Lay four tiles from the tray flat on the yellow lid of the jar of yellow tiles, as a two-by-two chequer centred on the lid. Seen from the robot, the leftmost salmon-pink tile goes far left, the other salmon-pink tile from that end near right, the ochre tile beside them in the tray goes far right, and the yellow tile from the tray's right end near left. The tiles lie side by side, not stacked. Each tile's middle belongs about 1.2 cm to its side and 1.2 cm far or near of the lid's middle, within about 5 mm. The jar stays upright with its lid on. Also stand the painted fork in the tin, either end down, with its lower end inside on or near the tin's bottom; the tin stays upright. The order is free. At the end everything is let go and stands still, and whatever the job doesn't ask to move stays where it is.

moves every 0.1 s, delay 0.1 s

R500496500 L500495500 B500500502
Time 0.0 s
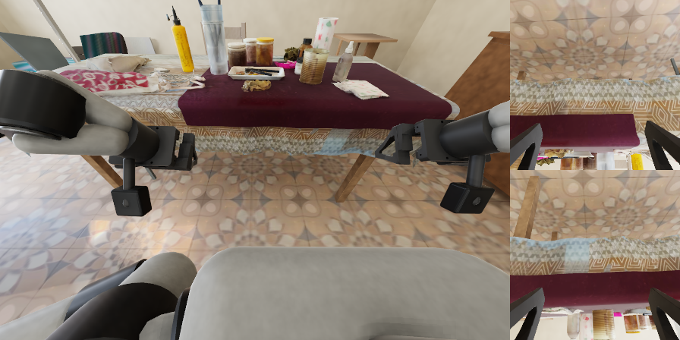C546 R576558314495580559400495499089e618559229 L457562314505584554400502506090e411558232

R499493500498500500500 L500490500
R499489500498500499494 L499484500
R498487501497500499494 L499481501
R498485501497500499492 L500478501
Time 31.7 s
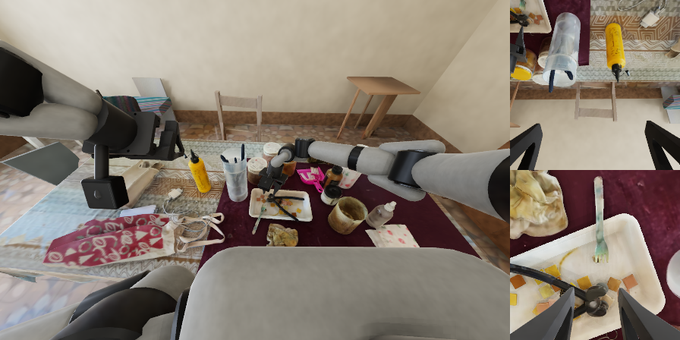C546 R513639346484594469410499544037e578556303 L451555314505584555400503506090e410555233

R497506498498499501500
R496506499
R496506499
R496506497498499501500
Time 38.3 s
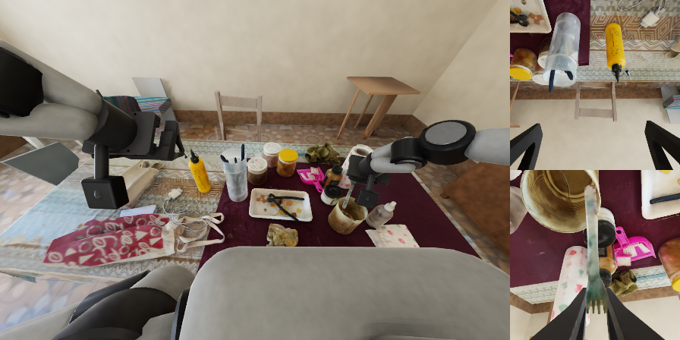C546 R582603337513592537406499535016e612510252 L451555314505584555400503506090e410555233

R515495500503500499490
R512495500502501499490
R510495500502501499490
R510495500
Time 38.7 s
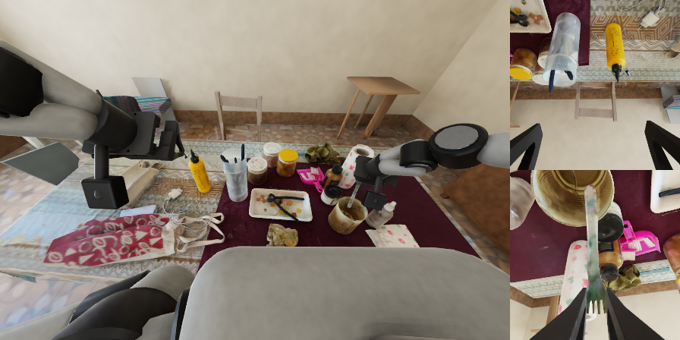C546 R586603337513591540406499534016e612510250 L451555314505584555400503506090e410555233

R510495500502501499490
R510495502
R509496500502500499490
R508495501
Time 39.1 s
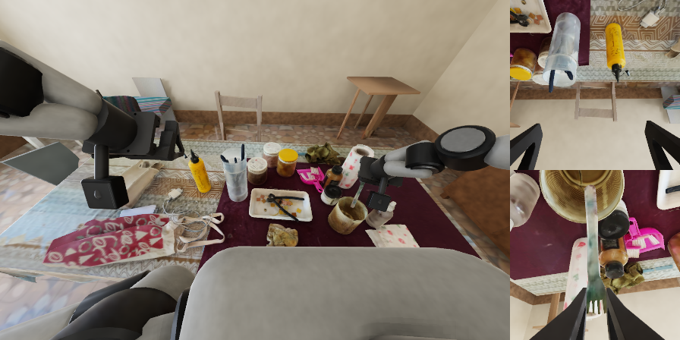C546 R589603336514590542406499534016e612509248 L451555314505584555400503506090e410555233

R505496500
R503496501
R502496501
R502496501
R502496501
R502496501
R502497501
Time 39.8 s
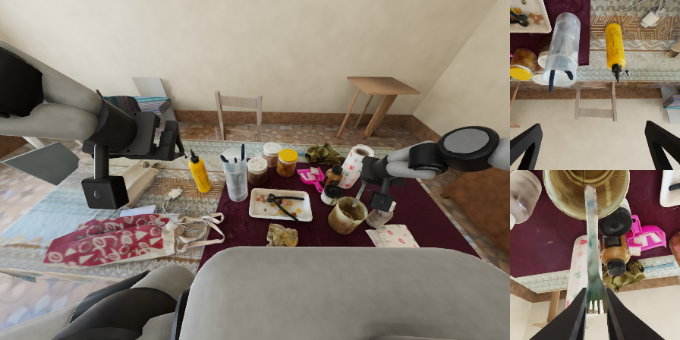C546 R590602336514589543406499534016e612509247 L451555314505584555400503506090e410555233

R501498500
hold
hold
hold
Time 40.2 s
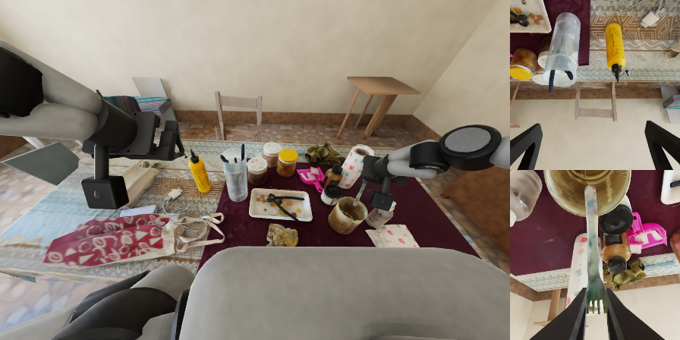C546 R591602337515589543406499534016e612509247 L451555314505584555400503506090e410555233

hold
R500509499
R500519499
R500531499
R497538499
R496532499
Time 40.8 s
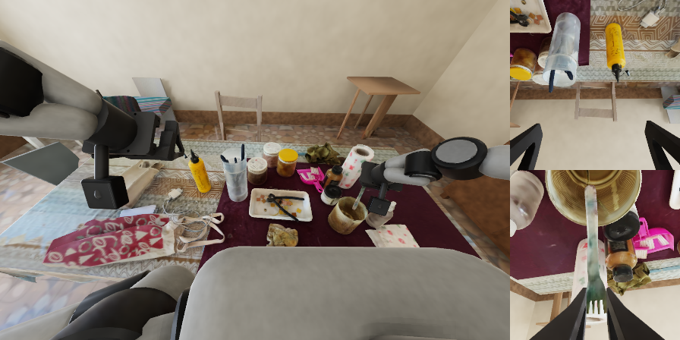C546 R592609336516589543406500535016e613511250 L451555314505584555400503506090e410555233

R497531499
R497531501
R497532499
R495528497
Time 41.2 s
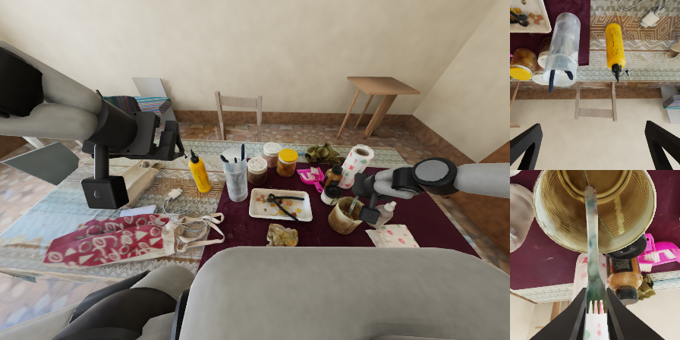C546 R593621336516589543407500536016e613516256 L451555314505584555400503506090e410555233

R496522500
R496518501
R497516500
R497512500
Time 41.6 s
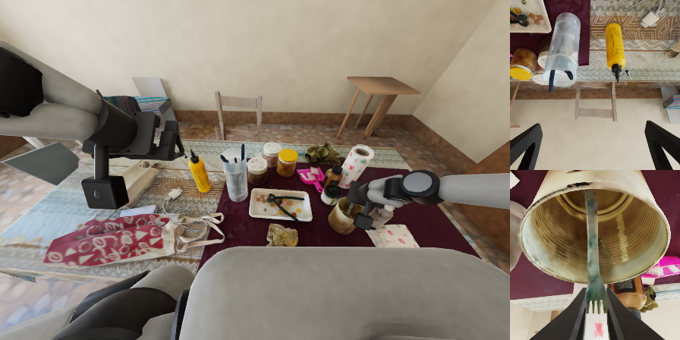C546 R592629336516589542406500535016e614521260 L451555314505584555400503506090e410555233

R497510500
R496508501
R496508501
R497508501
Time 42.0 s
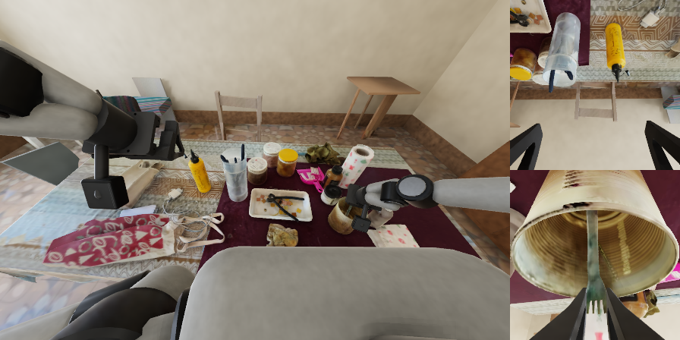C546 R592633336516589542406500535016e614523262 L451555314505584555400503506090e410555233

R497508501
R497507501
R496504501501500500514
R497502501501500500513
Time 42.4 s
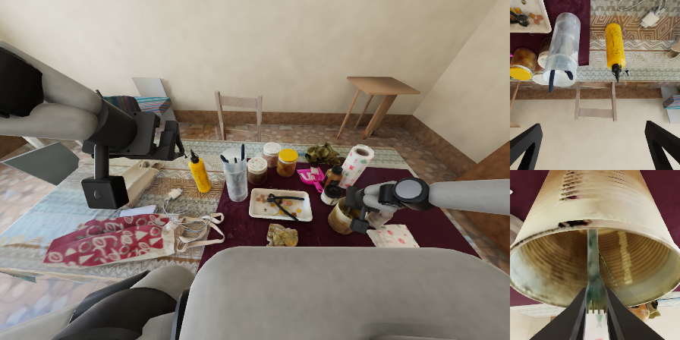C546 R592635336516589542407500536017e614524263 L451555314505584555400503506090e410555233

R497501501501499500511
R497501500
R496502500
R497501500
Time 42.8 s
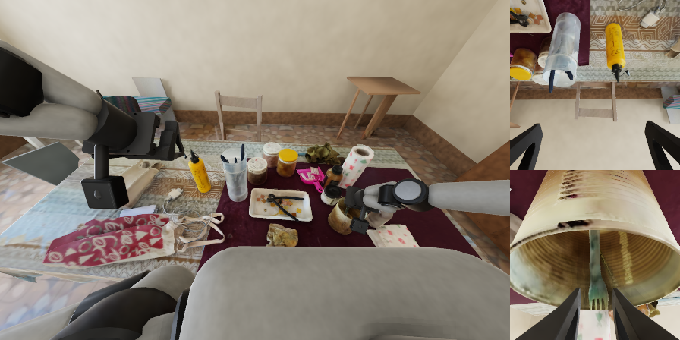C546 R592635336516589543406500535027e614524263 L451555314505584555400503506090e410555233

R497501501
hold
hold
hold
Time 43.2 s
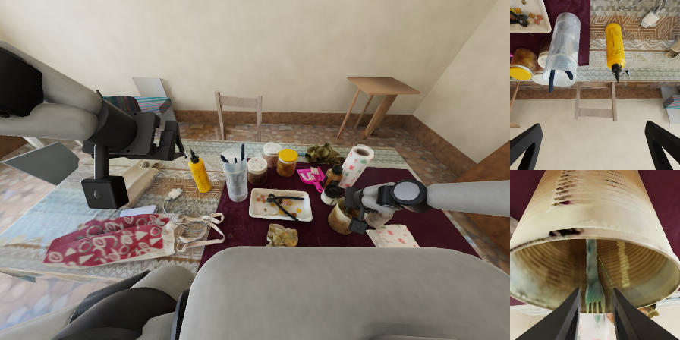C546 R592636336516589543406500535027e614525263 L451555314505584555400503506090e410555233

hold
R500490500
R499482499
R500467499498499501500
R504457499496498501500
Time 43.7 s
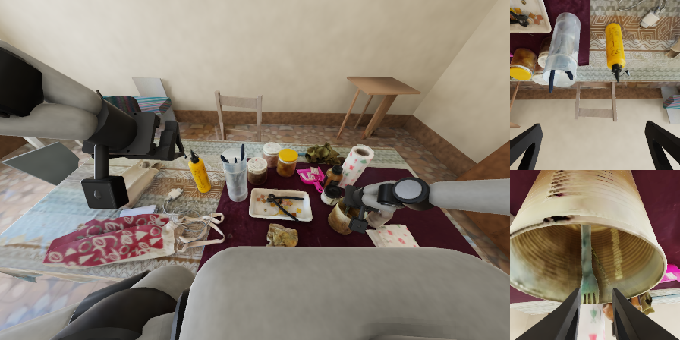C546 R590632335514589543406499533027e614523262 L451555314505584555400503506090e410555233

R493456500495495501500
R479457502495493501500
R473474498494488501500
R477487497494484500500
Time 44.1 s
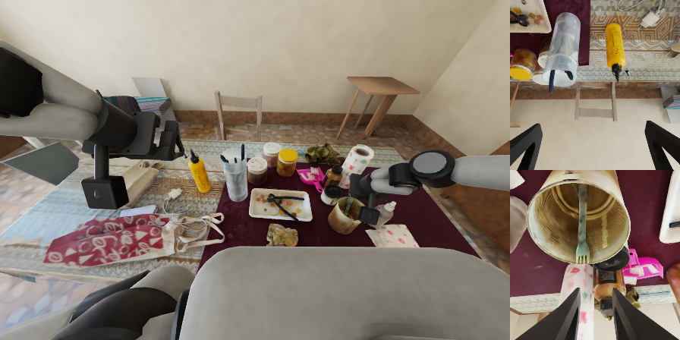C546 R585618334510593536403500525027e613515257 L451555314505584555400503506090e410555233

R474496496494483499500
R468497495494482499500
R462494498496482499500
R461494497496484499500
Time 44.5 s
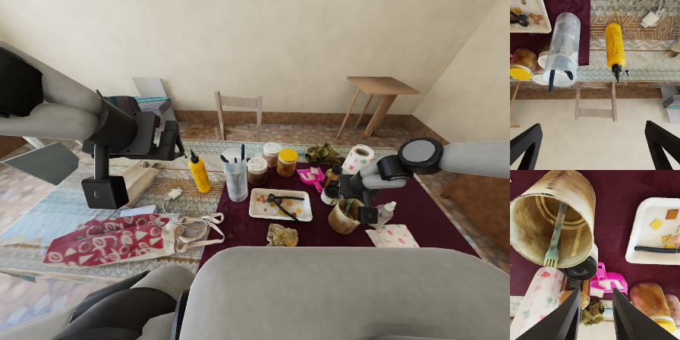C546 R574617331503596529400503502027e612515261 L451555314505584555400503506090e410555233

R470495497497488499500
R471495497497488499506
R468495496496486499506
R471495497496488500500
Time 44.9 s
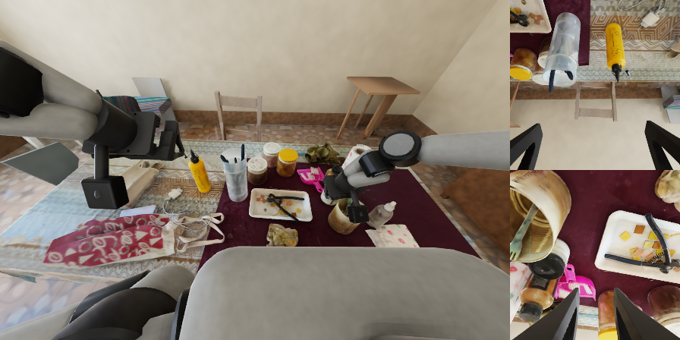C546 R564616330500597525401504486029e610516266 L451555314505584555400503506090e410555233

R471495497496488500500
R468496494496487499500
R472496496497489499500
R472496496497489499500
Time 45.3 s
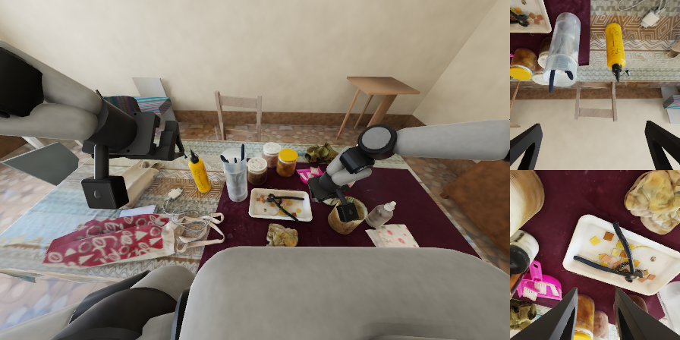C546 R549615327496598518406502466032e606518275 L451555314505584555400503506090e410555233

R474496497496488499500
R473496498497489499500
R483496499498494499500
R488497498498495499500
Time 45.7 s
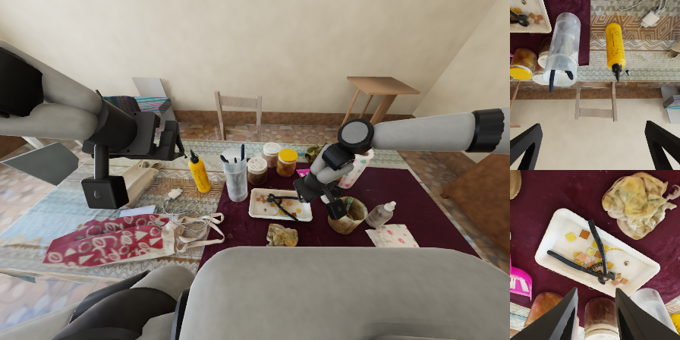C546 R539615325495599512412501453032e602520282 L451555314505584555400503506090e410555233

R490497500498494499500
R488496500499494500500
R488497499499495500500
R491497499499497500500
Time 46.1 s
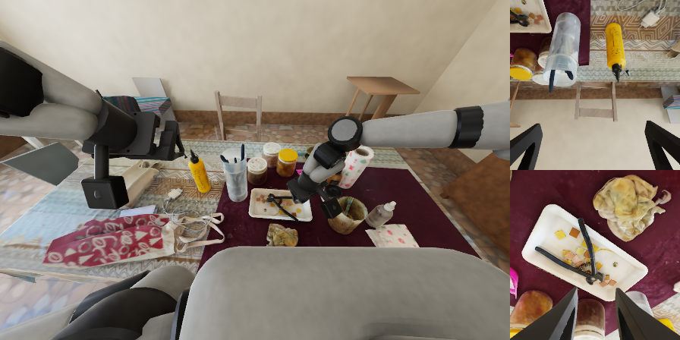C546 R535614325495599510415501447032e599521285 L451555314505584555400503506090e410555233

R493497500499497499500
R494497499499497499500
R494497500499497499500
R494497500499497500500
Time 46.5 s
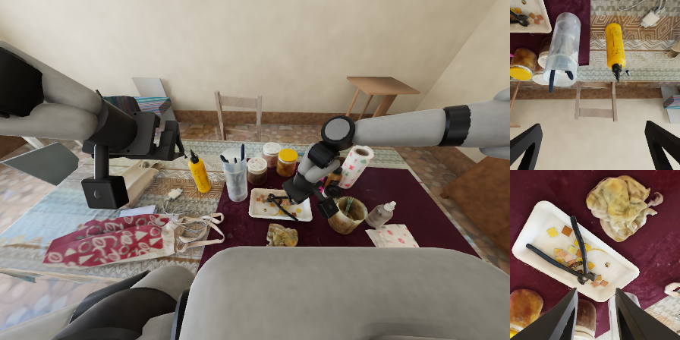C546 R531614324495600508418500443032e597521287 L451555314505584555400503506090e410555233

R496497501
R499497501
R501498501
R501498501
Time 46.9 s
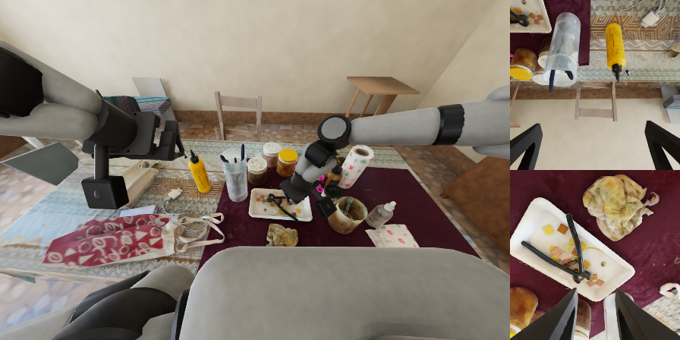C546 R530614324494600508419500441032e597522288 L451555314505584555400503506090e410555233

R501498501
R501498501
R501498501
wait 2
B506500502
B511499504
B515499505
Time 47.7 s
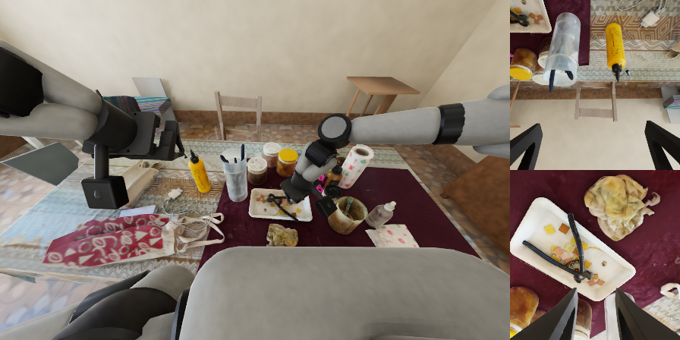C546 R530614324495600508419500441032e596522289 L451555315505584555400503506090e410555234

B518498505
B519498506
B519498506
B519498506
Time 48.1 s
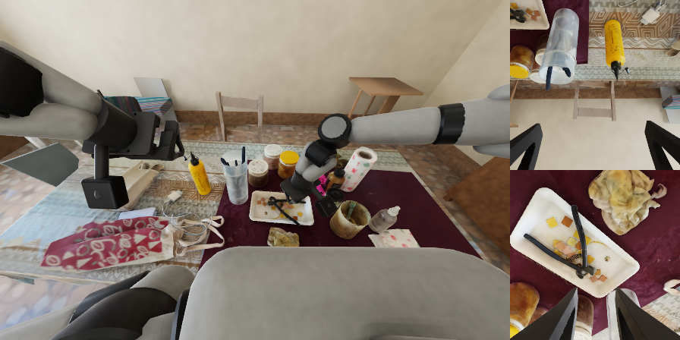C546 R535611324495600508419500441032e601519288 L455552314505584555400503506090e414552233

B519498506
B519498506
B519498506
B519498506
